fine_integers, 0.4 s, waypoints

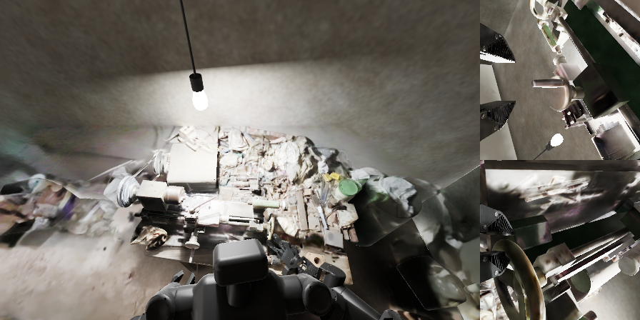R 279 -174 93, 75 62 -23, 55 -39 74, 21. L 120 227 158, 72 -53 45, 13 74 66, 51. Camera -47 -5 1161, 62 -3 -78, -6 -100 -1
27857,-17437,9308,16967,16716,18757,2114,11964,22704,15780,7438,8205,1754,5099

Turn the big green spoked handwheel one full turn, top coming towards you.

28700,-17514,8908,15568,16790,18169,1466,11951,22685,15775,7441,8207,1755,5030
